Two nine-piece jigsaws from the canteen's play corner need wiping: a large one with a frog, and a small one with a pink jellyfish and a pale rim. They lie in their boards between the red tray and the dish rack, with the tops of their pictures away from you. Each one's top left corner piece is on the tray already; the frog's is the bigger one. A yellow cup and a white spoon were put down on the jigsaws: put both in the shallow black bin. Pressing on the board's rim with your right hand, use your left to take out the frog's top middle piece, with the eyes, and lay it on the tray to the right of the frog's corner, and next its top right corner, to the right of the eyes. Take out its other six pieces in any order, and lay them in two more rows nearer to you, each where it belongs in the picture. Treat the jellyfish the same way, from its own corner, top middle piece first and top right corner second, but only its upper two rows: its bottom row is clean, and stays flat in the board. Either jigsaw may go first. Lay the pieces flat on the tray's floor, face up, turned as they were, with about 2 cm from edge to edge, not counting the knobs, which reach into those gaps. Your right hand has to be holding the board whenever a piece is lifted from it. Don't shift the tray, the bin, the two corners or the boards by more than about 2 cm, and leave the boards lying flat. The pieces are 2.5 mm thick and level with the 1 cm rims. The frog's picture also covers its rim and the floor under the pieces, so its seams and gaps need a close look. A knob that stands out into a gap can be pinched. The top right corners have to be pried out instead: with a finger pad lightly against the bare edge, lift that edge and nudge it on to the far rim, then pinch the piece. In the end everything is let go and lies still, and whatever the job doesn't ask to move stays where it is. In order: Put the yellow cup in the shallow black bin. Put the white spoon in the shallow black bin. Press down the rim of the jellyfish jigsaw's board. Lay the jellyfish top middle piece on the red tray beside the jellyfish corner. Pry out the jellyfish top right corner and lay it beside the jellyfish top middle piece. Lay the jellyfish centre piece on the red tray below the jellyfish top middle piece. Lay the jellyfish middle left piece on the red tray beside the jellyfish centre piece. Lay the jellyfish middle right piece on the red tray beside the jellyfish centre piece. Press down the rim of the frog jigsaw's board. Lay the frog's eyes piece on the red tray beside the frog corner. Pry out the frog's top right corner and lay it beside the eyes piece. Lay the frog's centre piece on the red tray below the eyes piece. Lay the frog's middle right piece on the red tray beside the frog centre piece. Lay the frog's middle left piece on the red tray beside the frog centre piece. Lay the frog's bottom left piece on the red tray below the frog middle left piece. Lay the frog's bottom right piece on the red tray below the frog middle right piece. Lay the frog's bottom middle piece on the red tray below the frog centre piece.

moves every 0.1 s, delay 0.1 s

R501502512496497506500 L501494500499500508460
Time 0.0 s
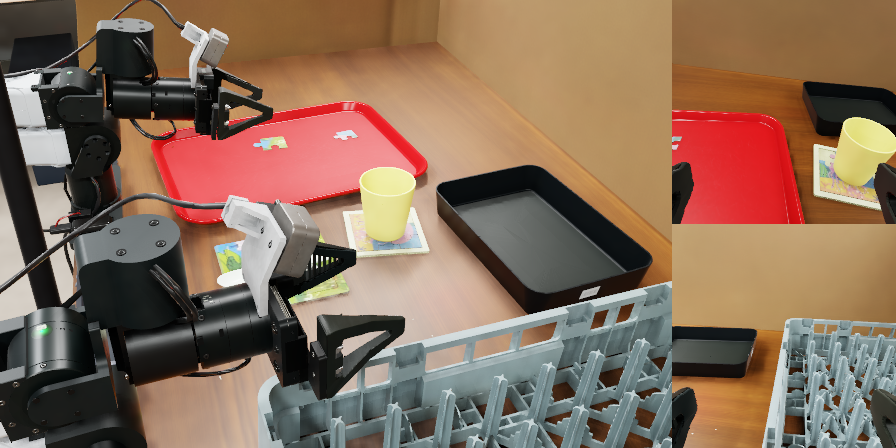C535 R507594355593503536536498407094 L475605466596516522524485404095

R502504525492494511500 L503489500498500516460
R503501535490493513500 L505475501498500518460
R505492536491495509500 L507464501500501513460
R507490531492498506500 L507465501501501510471
R508492531492499506500 L507468500501501511491
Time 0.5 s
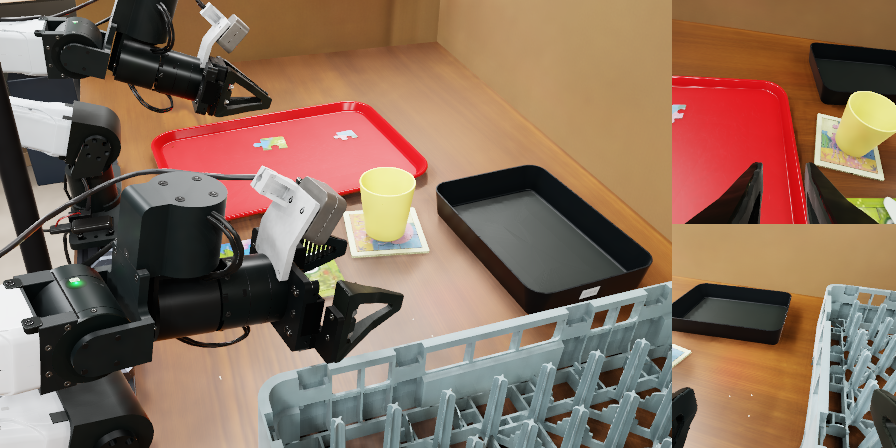C535 R506601371584528547550494414094 L476602466588543520528486405015

R509491533493499507500 L507469500501501512500
R509490534495499507500 L508470501502501510500
R509490535496499507500 L508470502502501510500
R508493538495498508500 L508472502501501512500
R507495537495497508500 L509472502501501511500
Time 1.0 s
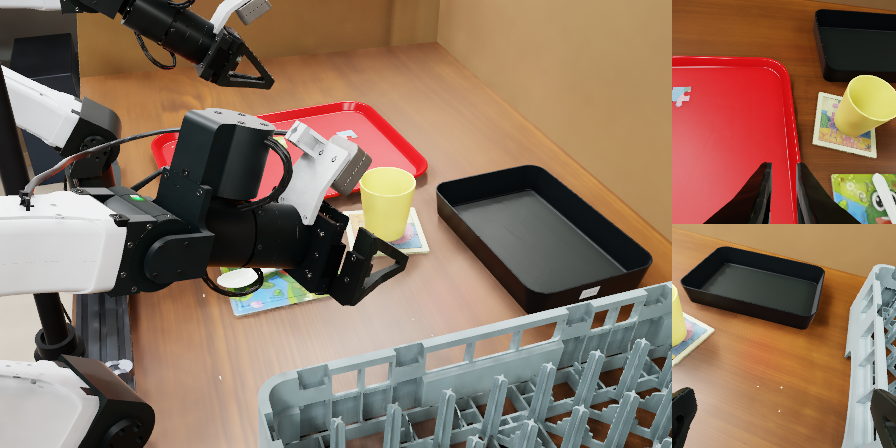C535 R508603384576544547556490418094 L477596466576562517530490405015

R507495539495497509500 L510472501501501510500
R507496541495496509500 L509474501501501511500
R507494541497496508500 L509474501501501510500
R506496542496495509500 L509474502501501510500
R504498545496494511500 L509476501501501511500
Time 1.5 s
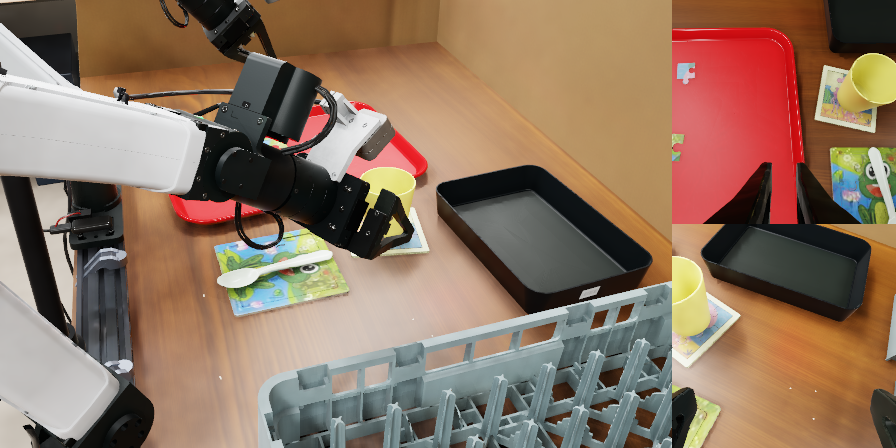C535 R510607400564563543563488424094 L479590466557581514531495405015

R504498546497494510500 L510478501501502510500
R503499547497494510500 L510481501501502510500
R502501548496493511500 L508484502500501512500
R502500547497493511500 L508486501501502511500
R502500545497494510500 L508488501501502505500
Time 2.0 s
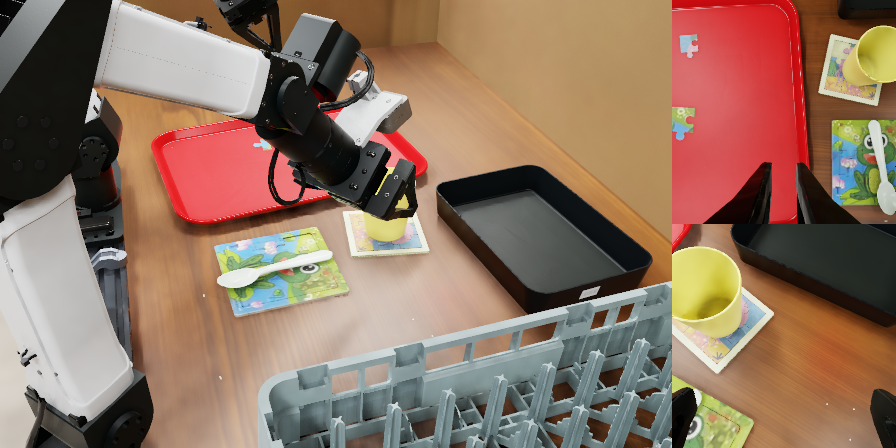C535 R512610417549578539571490430094 L480586466537592511531499405015

R501500540498494509500 L506489501
R501500536499495508500 L504490501502501498500
R500500531499496507500 L503491501502501498500
R500499527500496506500 L503492501502501498500
R500498521501497504500 L503493501502501498500
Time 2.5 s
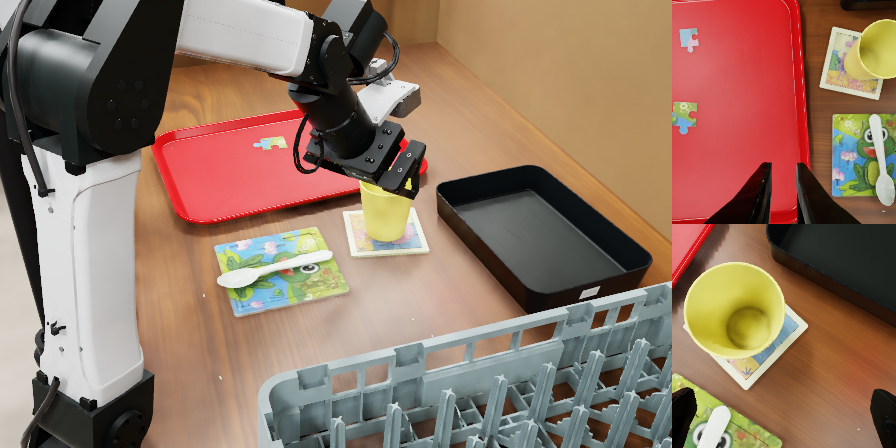C535 R513612427539585537575494435094 L481585466536593511531499405015

R499498518500497505500 L503494500
R499498516499497506500 L502497500
R500498518499496506500 L501498500
R500499517498496506500
R500499517498495505500
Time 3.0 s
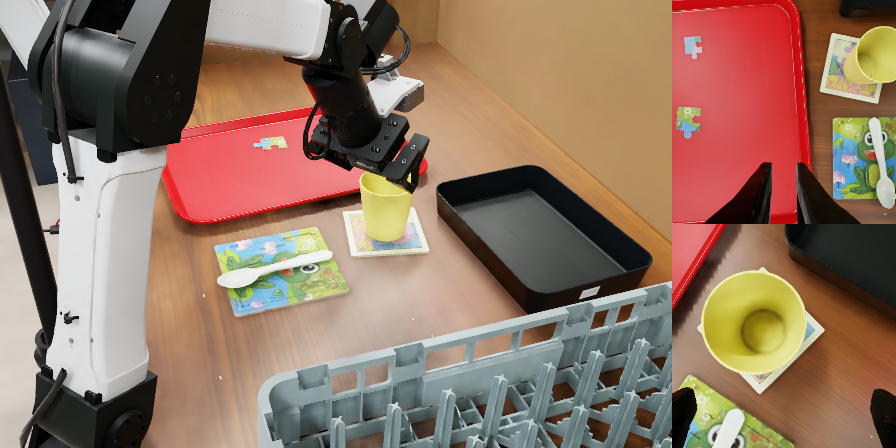C535 R513613432530589534578497437094 L482584466538592512530500405015

R501499517499495505500
R501499513500496504500
R501498510501497502500
R501498507
R501498507
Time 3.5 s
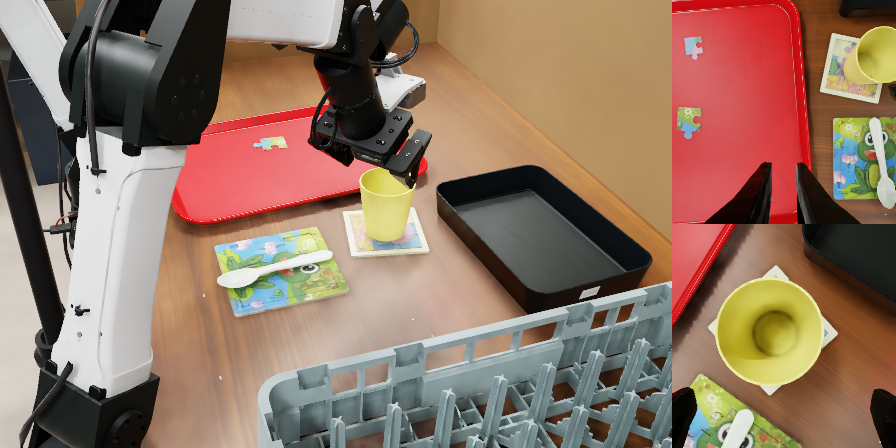C535 R513614434525591533580499440094 L482584466538592512530501405015

R501498506
R501498506
R501499504
R501500503
hold
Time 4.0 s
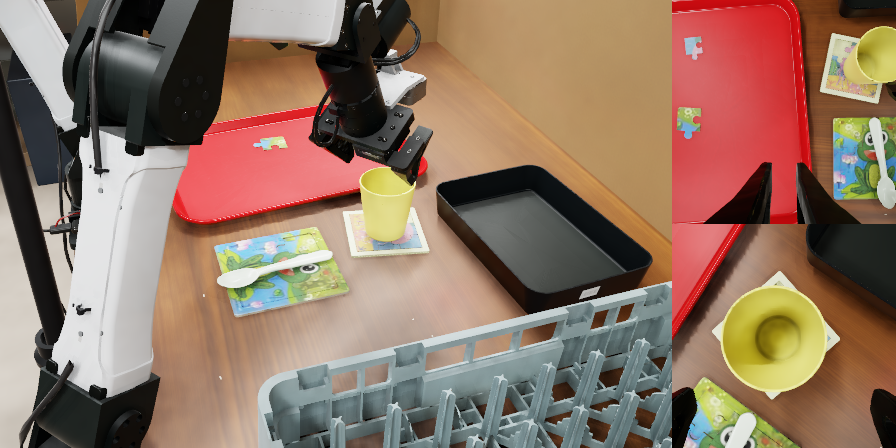C535 R513613436525591534580500441094 L482584466538592512530501405015

hold
hold
hold
R501504504 L501505508500508500500
R501508508 L501509516500517500500
R502512510 L502517526500523501500
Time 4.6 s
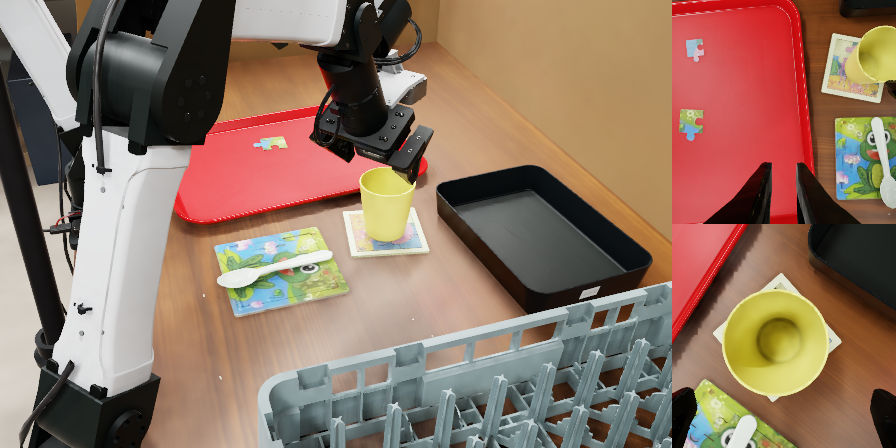C535 R514614437524591533581500441094 L482583469539591512527502404015

R502513511500499500500 L501526527499528502500
R501508510 L500526517498525503500
R502509511 L500527515498526502500
R503512512 L501527518497527501500
R503512511 L500525516497523501500
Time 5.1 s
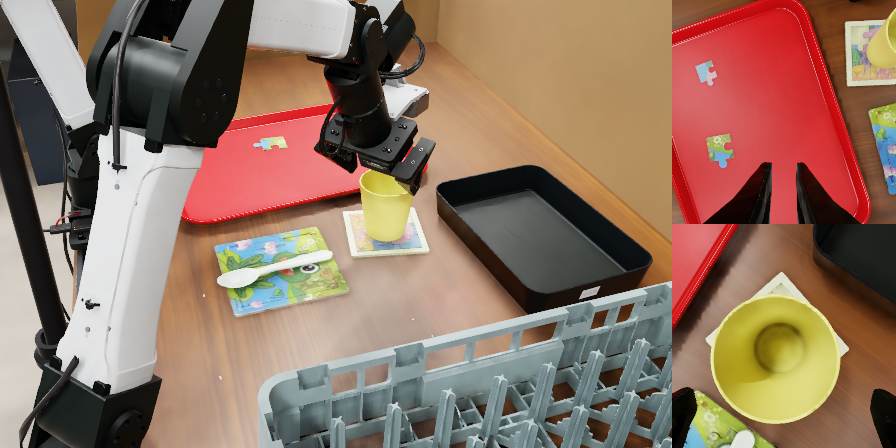C535 R515620439524591533581500441094 L482590482539592504502504400015

R502515509 L501528516497524500500
R503514510 L502528519497525499500
R502512509 L500526517497522499500
R501511507 L501528518497523499500
R502509508 L503525521498524497500
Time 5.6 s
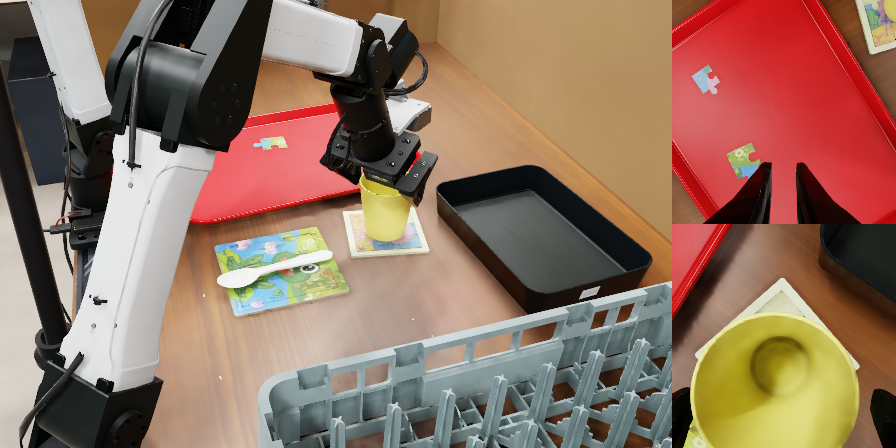C535 R516626441523592532581500441094 L482600491535594494479502402015

R501507507 L503522520498522497500
R501506506 L505521522498522496500
R501504506 L506521524499523494500
R501503506 L504521523498520495500
R501502505502500499495 L503524522498521496500
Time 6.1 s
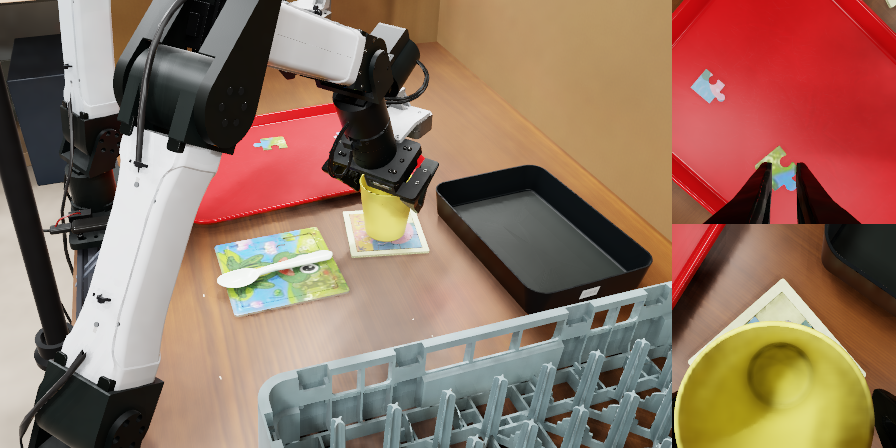C535 R517629442523592532581500441094 L482611502530594484455500411015

R500500505502500499495 L504524524498521496500
R500499504501500499494 L503524523498520495500
R499500503501500499494 L501527523498520496500
R499500503501500499494 L501528523498521496500
R499500503501500499494 L502527523498520496500
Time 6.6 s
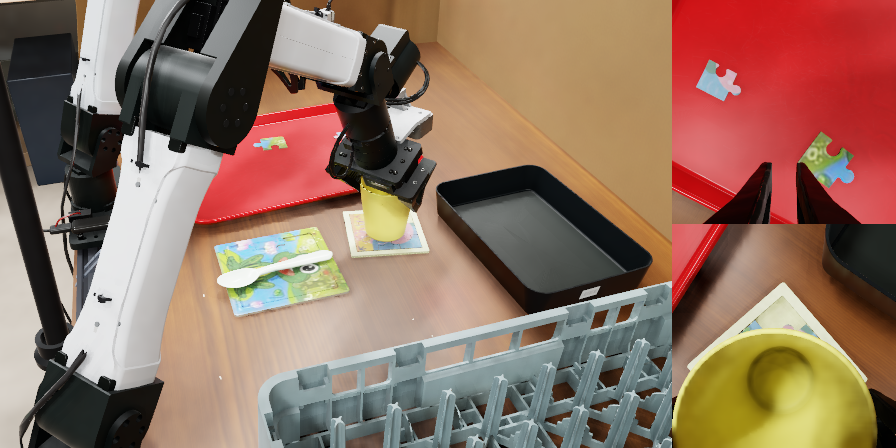C535 R517628444524591534581500441083 L484623514526594477432500426015

R499501501500500500494 L500526519498522497500
R499501499500500500494 L499522516498523497500
R500501499500500500494 L499515511499518497500
R500502499500500500494 L498508507499511497500
R499502498499500500494 L496503502499505498500
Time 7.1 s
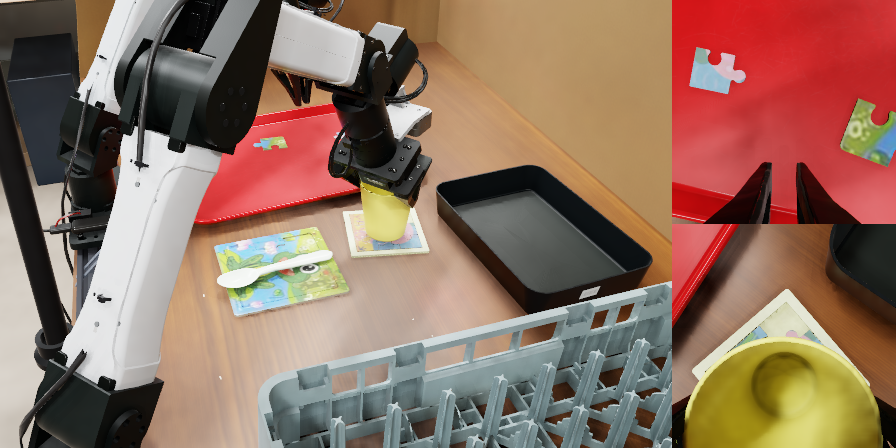C535 R517628444524591534581500441075 L484631520520593470416500445015

R500496498500500500495 L496502501
R500491499501500499495 L496503501
R500487499502500499507 L496502500
R500486500 L497503500
R500483500503500498500 L499502498
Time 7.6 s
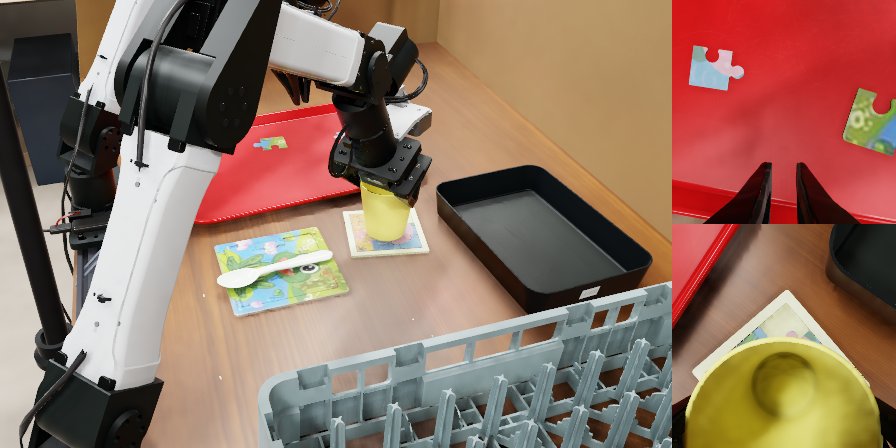C535 R517628444524591534581500441075 L484631521520593470415502447015

R501480500503500498500 L500502497
R501477500504500498500 L500501497
R501474501505500497500 L501500498
R501473501505500497500 L500501498
R501474500505500497500
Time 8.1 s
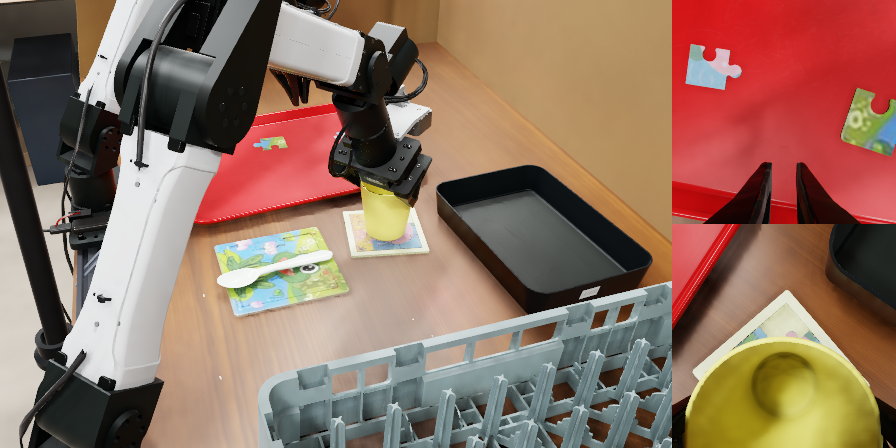C535 R517628444525591535581500441075 L483631521521593469415501447015

R501476500504500497500
R500478500504500498500
R500480500503500498500
R500480500503500498500
R500482500503500498500
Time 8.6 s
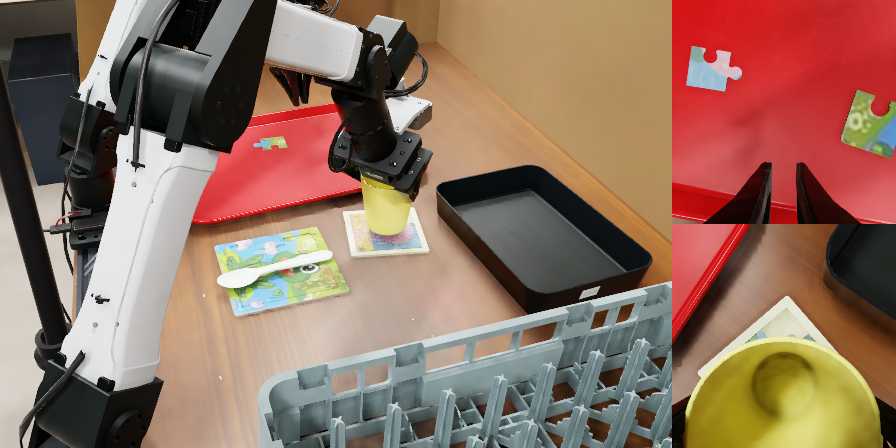C535 R517624445526589537581501441075 L484631521521593469416501446015

R500489499
R500497499
R499503498
R499504498
R499504498
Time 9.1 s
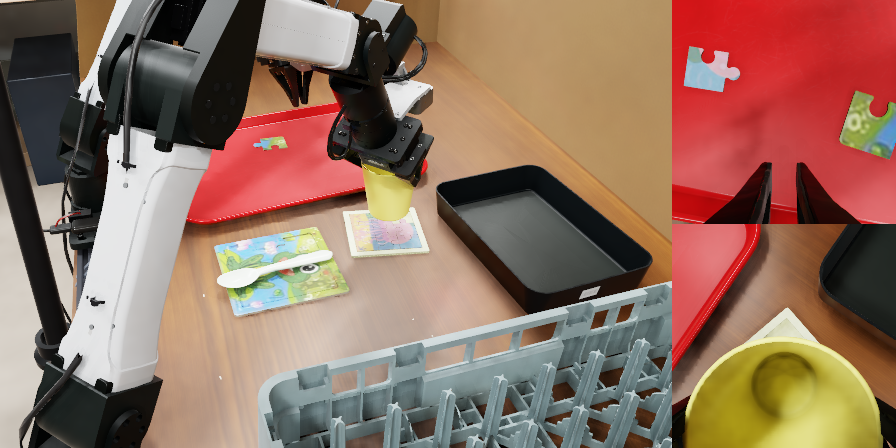C535 R518620445527588539581501441075 L483632521521593469416501446015

R499504499
R500503499
R500503499
R500502499
R500502499
R500502500
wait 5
R509490496500502500500
R517478492500505500500
R523468494502506498500
R537462496505507496500
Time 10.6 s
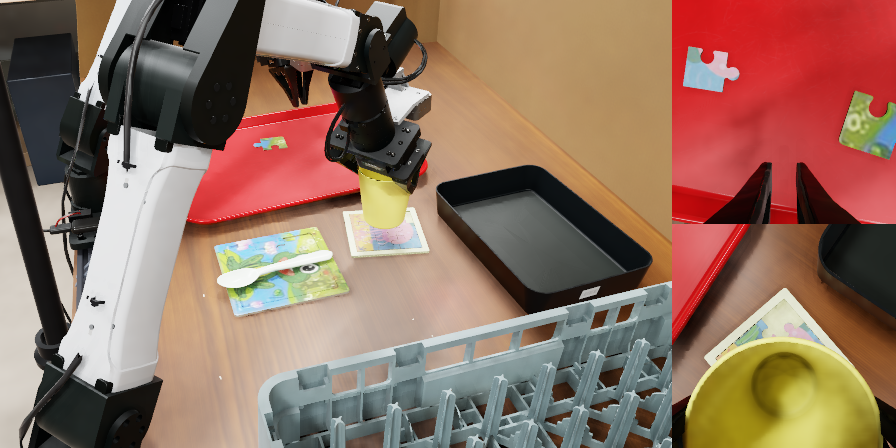C535 R518619442525590535580500440075 L483632521521593469416501446015

R542466491505507497500
R546470488504507497500
R535480492503505497500
R534491493502505498500
R537500490501505499500
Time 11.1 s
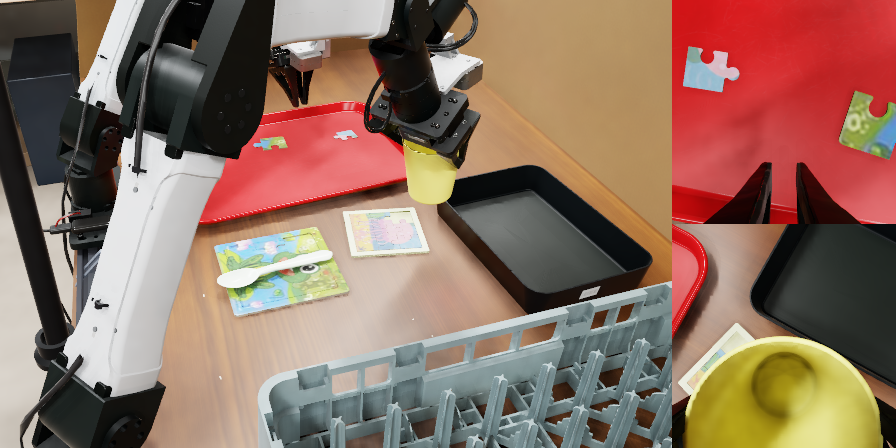C535 R532608437532588536574500433075 L483632521521593469416501446015

R541503488501505499500
R546502484502506499500 L500500491499495500522
R545500484502506499500 L500500482499489500522
R542499487502505499500 L501495477499486500510
R543499487502505499500 L504483471501483499500
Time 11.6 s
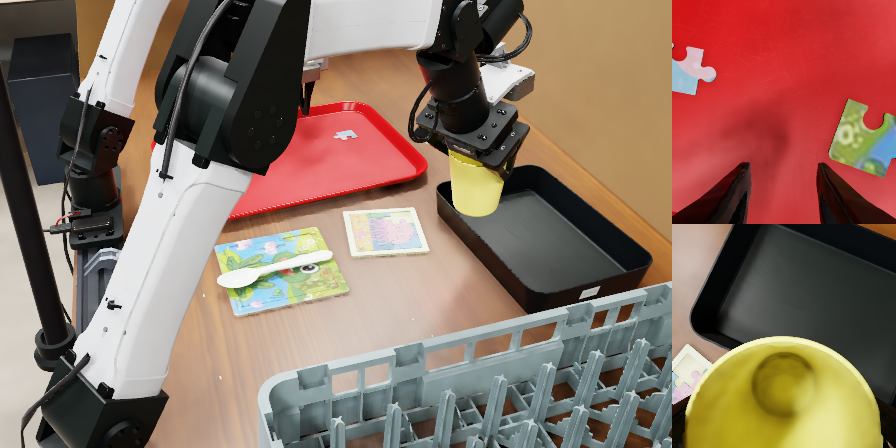C535 R546609430535588533569500427075 L481637517520592467419496442036

R544500486502505499500 L508479464502482498500
R543500486502505499500 L507481460500482498500
R543503485502505499500 L506484458499481499500
R544505486502505499500 L505487458499480499500
R542507486502505499500 L505487459499480499500
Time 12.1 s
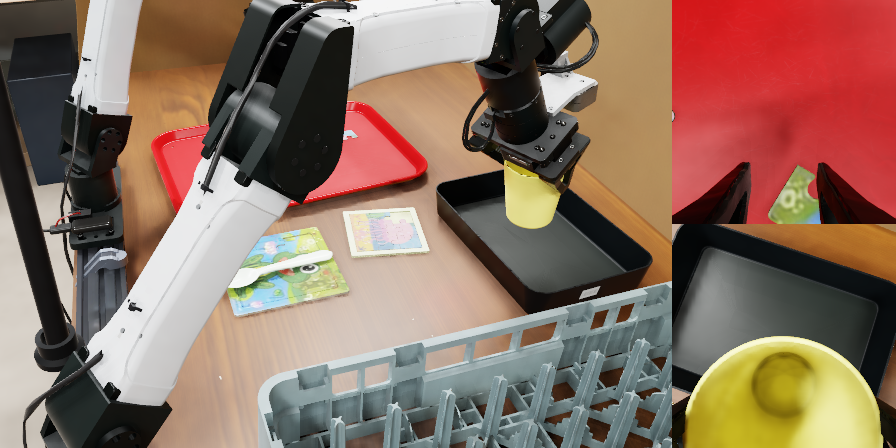C535 R563609423539587530562500421075 L481636501526593473433497426036

R536508488502506499500 L505487458498480499500
R529507490502506499500 L505488458498479499500
R523506493502506499500 L504489459498480499500
R517509496501504500500 L503489460498479500500
R512515496500503501500 L502490460498478500500
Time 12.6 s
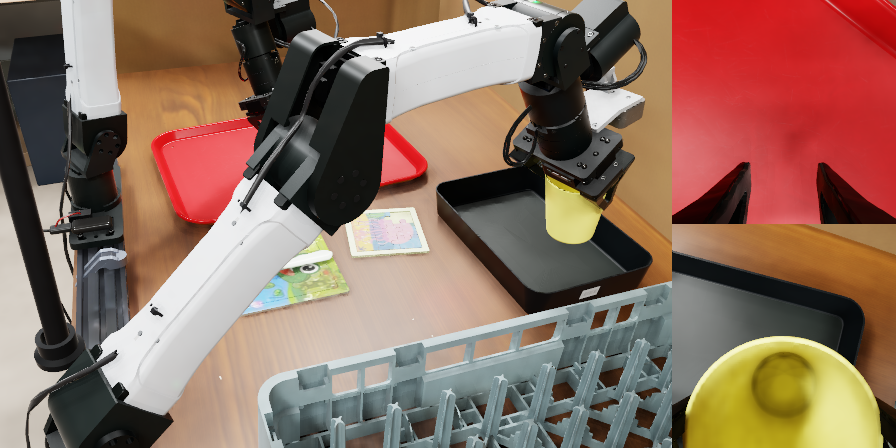C535 R573611419541587528557500418075 L482635483531592478450496413036

R509517497500503501500 L502492463499479500500
R508522497499503502500 L501493464499478501500
R507529496498503504500 L501494463500477501500
R506534496498503505500 L501494466500477501500
R506533496498502504500 L500494466500476501500
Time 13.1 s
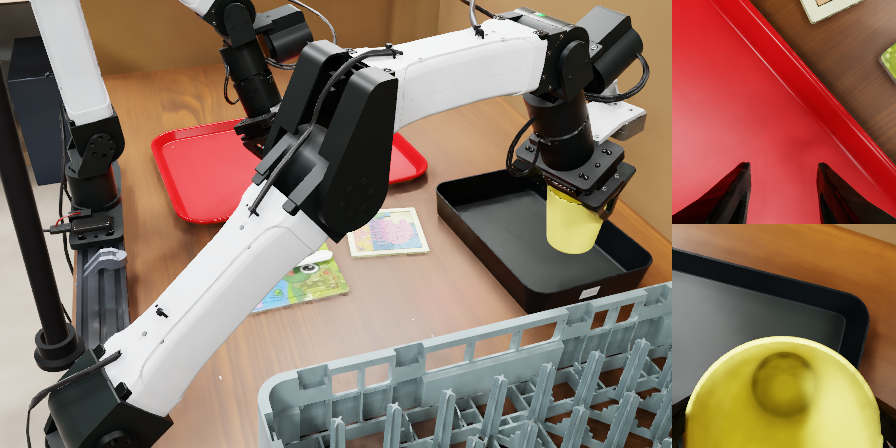C535 R573617419539588527557500418075 L482634467534592482467494406036

R506526496498502503500 L500495467500475501500
R505523495498502503500 L500495468501476500500
R506524495499503503500 L501494469501475500500
R506520496499502502500 L502494469501474499500
R506516495499502502500 L503494471501474498500
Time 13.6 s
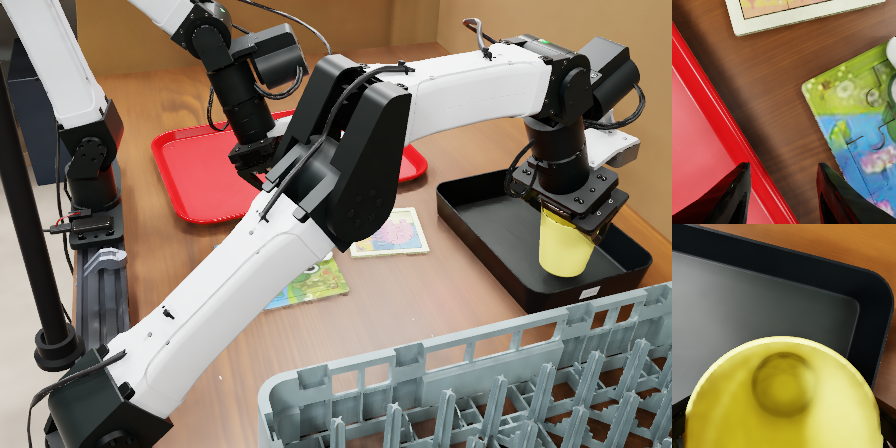C535 R573624419535590524557500418075 L481635447534593488489492401036

R506515495499503502500 L503495471501473498500
R506515496 L504494470501473498500
R507510496 L505494472501474497500
R508506497 L507494474501474496500
R508505497 L511490476502476495500
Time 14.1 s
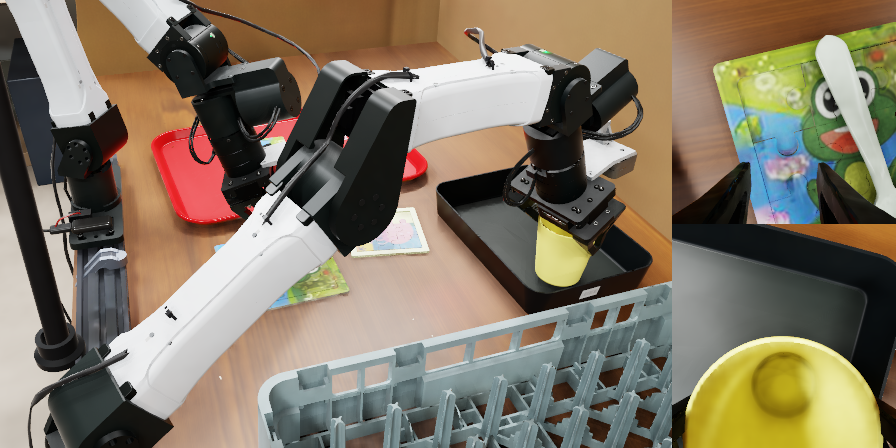C535 R572627419533591523557500418075 L478637433532595495509492401036

R507505497 L514487479501478494500
R508505497 L514487483501481494500
R507505497 L512488486501484494500
R507505498 L512488491501488494500
R506502499 L512487492501489494500
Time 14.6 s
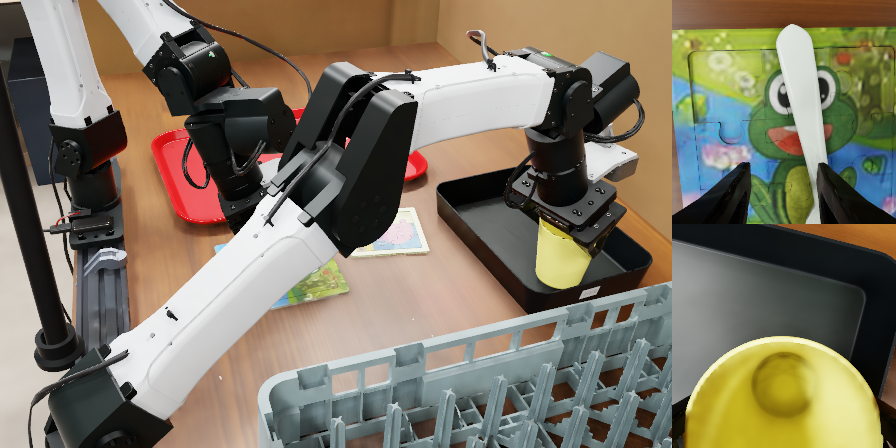C535 R573628418533592523556500417075 L479638424531595502528492404036

R504500500 L511487492501489494500
R502500500 L511488491501489494500
L511488491501488494500
L511488491501489494500
L511488491501489494500
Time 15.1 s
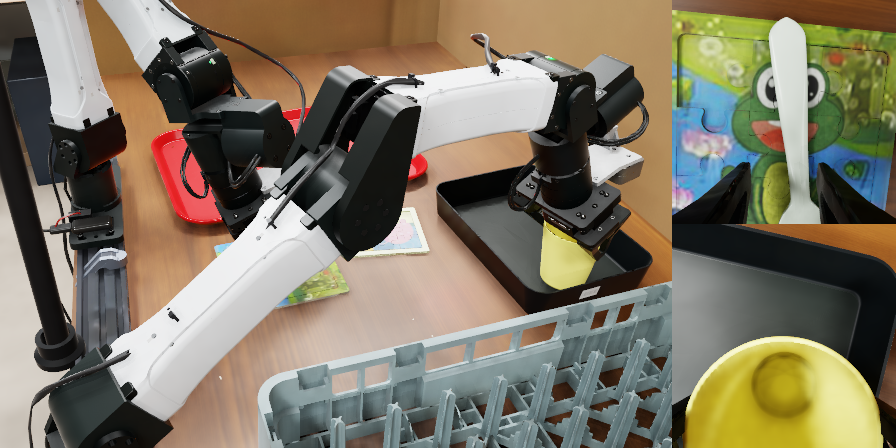C535 R574629418534591523555501416075 L479638421531595505539493408036

L511487494501491494500
L511487496501494494500
L511487498501496494500
L510488498502498494500
L510488497502499495500
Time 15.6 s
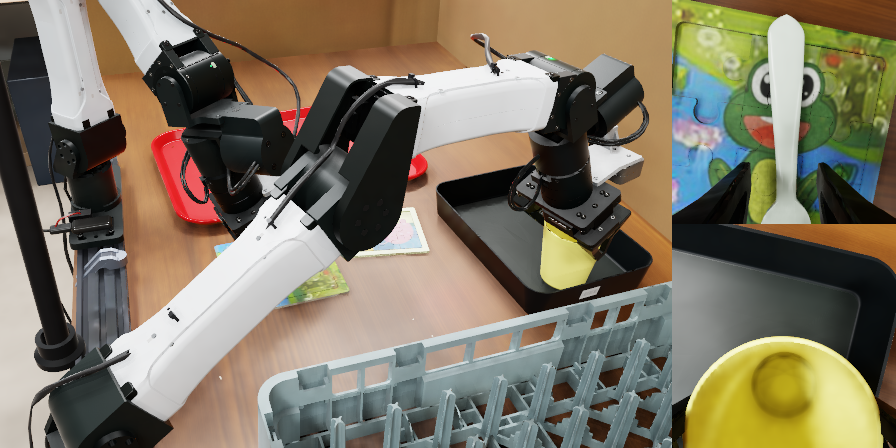C535 R574629418534591523555501416075 L479638420531595507545492411036

L510488497502499495500
L509490498501499495500
L504495500501499497500
L502497501
L501497500
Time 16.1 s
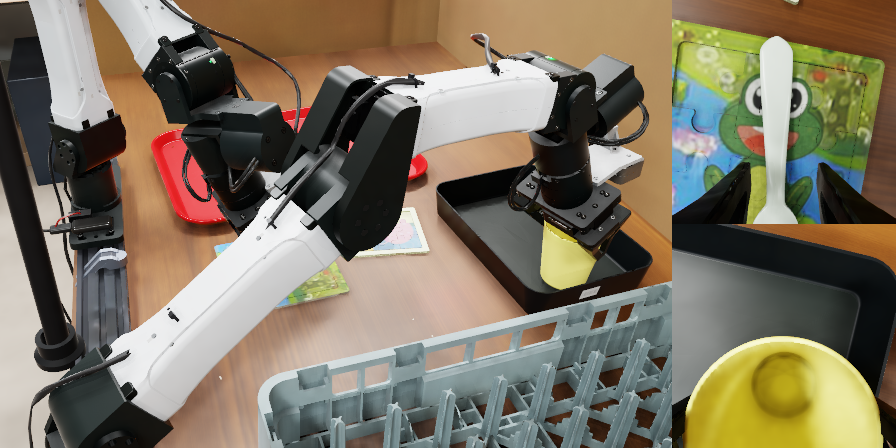C535 R574629418534591523555501416075 L482635420534593509546492411036

L501498499
L501498499
L500498499
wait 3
R500500500500499500519 L501500496500501500500
R500500500500499500519 L502501492500502501500
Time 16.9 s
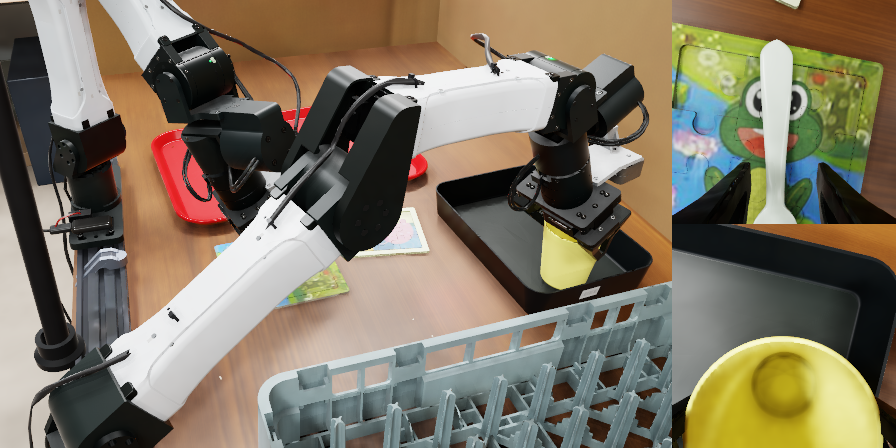C535 R574628418534591523555501416083 L482635419535593509546492411036

R499500500500500500511 L501502494
L499506498502501503500
L497510501502501504500
L497511501502501504500
R495488498 L497510501502501503500
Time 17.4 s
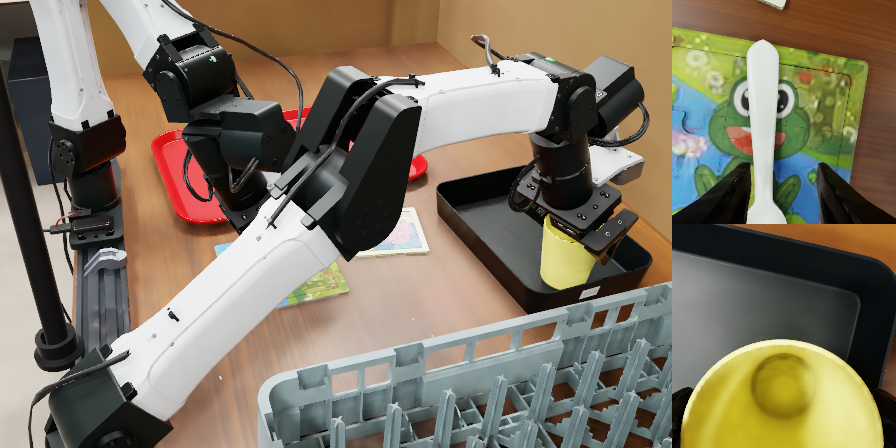C535 R574629418534591523555501416093 L482634418535593509545492411036

R492477495 L497511501502501503500
R488462493 L497513502503501504500
R486447492 L496516503503501505500
R490440494503500496500 L496516503503501505500
R487448495502493490500 L494519504504500506500
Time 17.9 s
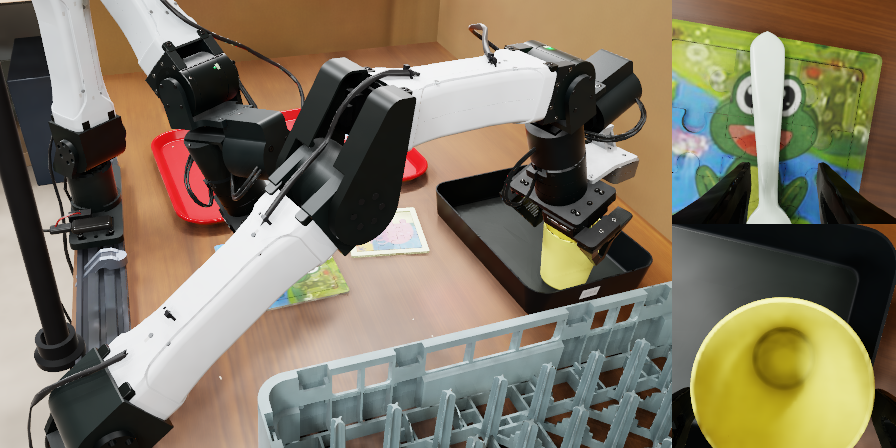C535 R570623415531593521555501416093 L482637418532594511545495411036

R482461494501487485500 L492524505506500508500
R468470490498483484500 L493523505505500507500
R460474486496481484500 L494518504504501506500
R468477491496485487500 L496511503503500504500
R466478493496484487500 L498508502502500503500
